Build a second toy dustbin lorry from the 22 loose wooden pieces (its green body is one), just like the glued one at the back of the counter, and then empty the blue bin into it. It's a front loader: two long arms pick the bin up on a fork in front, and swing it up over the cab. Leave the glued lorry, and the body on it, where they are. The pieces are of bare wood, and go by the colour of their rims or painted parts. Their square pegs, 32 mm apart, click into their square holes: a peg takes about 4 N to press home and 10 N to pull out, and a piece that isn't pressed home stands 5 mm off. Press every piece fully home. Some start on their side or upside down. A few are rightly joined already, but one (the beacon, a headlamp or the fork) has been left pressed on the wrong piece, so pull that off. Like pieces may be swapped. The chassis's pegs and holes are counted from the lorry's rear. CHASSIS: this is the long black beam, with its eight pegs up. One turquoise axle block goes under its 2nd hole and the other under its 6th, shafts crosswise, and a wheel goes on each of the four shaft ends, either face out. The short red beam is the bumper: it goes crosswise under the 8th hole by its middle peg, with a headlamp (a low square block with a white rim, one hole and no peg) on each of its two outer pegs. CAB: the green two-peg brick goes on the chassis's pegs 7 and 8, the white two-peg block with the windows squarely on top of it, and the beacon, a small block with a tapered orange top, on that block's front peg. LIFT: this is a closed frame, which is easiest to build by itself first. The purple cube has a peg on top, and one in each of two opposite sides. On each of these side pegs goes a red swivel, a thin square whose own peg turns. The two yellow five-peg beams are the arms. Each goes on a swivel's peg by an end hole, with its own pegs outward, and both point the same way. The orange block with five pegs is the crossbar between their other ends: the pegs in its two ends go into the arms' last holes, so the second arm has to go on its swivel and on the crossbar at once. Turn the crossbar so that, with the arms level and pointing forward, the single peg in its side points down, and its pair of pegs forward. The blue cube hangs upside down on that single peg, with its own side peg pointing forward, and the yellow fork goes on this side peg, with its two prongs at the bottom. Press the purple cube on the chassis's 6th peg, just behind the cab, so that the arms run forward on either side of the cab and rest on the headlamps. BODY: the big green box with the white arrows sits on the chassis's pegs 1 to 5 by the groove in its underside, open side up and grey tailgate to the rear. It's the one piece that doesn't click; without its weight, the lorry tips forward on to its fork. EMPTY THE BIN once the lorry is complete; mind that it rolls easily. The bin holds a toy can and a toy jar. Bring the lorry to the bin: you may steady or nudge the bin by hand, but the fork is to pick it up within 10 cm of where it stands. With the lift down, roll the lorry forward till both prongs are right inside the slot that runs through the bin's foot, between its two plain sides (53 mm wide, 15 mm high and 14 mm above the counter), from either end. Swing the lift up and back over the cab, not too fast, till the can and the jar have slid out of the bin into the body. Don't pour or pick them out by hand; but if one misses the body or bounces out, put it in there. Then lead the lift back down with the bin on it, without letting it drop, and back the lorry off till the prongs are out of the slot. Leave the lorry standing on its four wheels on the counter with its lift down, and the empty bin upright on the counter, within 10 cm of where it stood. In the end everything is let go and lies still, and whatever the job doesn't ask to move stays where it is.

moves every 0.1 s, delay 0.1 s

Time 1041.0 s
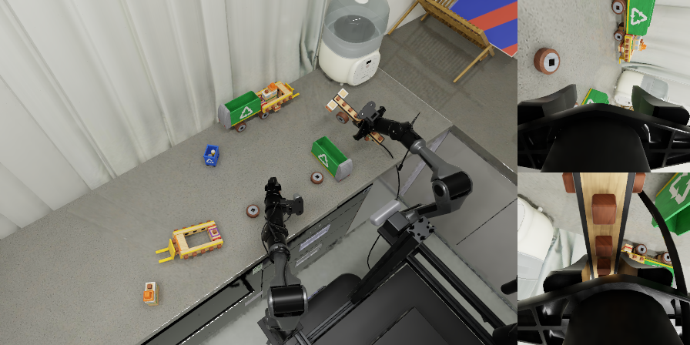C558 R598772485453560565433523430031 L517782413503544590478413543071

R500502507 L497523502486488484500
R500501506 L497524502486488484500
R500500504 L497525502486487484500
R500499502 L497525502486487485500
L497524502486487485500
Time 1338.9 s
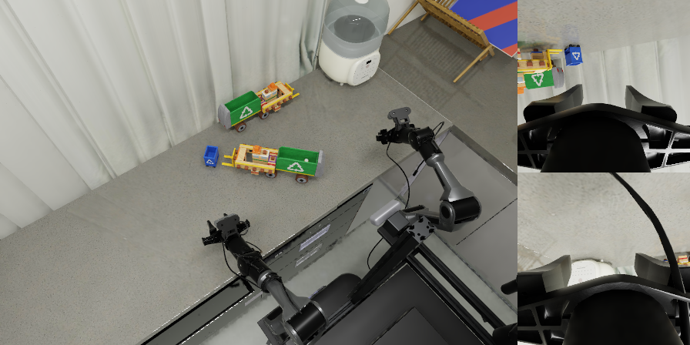C558 R628773469483574565403500475077 L467779376447536577415485449054

L485512459490484493500
L485512459490484492500
L485511463491485492500
L484509463491485491500
L483507463491484491500
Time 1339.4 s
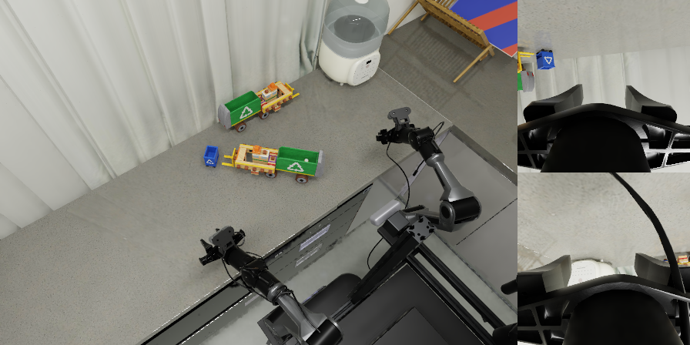C558 R628773469483574565403500475077 L463775360435541564427489433054

L485509468491487491500
L485509467491486490500
L484508465491484488500
L486510472492487489500
L486510471492487488500
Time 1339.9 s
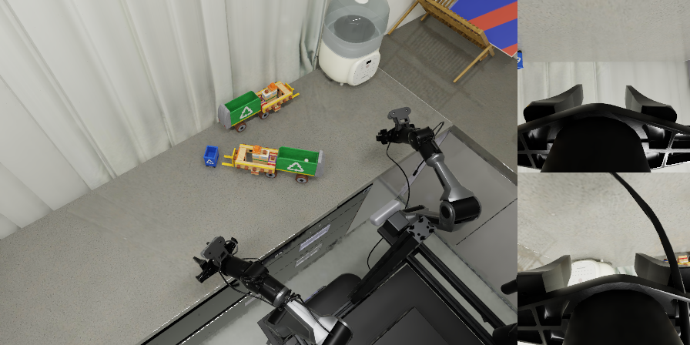C558 R628773469483574565403500475077 L459771346427549548442493419054

L485511471492486487500
L487512476492489488500
L488513478492490487500
L488515481492491486500
L488516483492491486500
